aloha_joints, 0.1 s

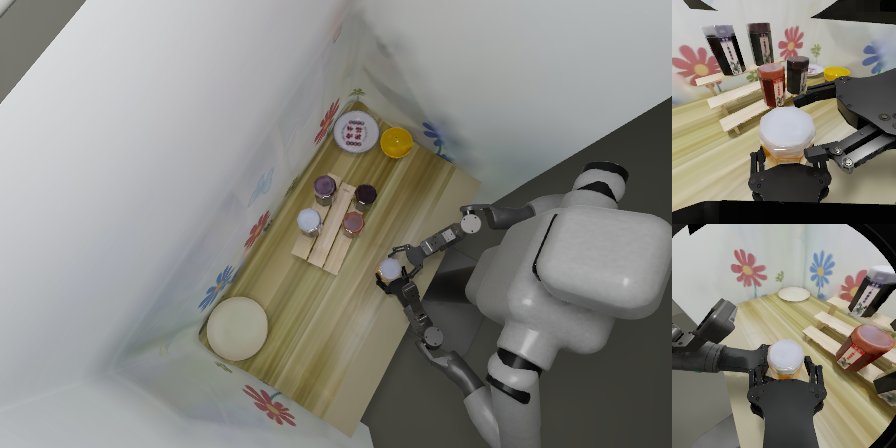R joints -26 19 -33 -119 -8 18 22, 259 86 151, 47 80 -38, 86 -51 0, 72. L joints 46 30 16 -114 -7 -8 -3, 273 107 85, 80 -49 -35, -52 -85 -1, 70. Camera 386 260 1259, 10 -17 -98, -87 -50 0
[0.809, 0.519, 0.286, -1.997, -0.131, -0.137, -0.044, 0.97, -0.449, 0.332, -0.574, -2.070, -0.140, 0.317, 0.392, 1.00]

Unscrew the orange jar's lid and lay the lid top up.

[0.809, 0.519, 0.286, -1.997, -0.131, -0.137, -0.044, 0.41, -0.426, 0.308, -0.587, -2.041, -0.148, 0.322, 0.387, 1.00]
